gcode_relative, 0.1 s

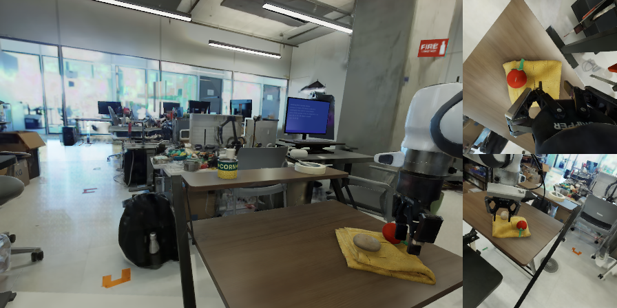R 524 -56 66, 0 1 -100, -79 61 1, 58. Camera 252 505 335, 90 -39 -18, -38 -92 6

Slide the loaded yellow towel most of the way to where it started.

G91 G1 X-1.3 Y0.8 Z-6.4 A0.0 B0.0 C0.0 S58.0
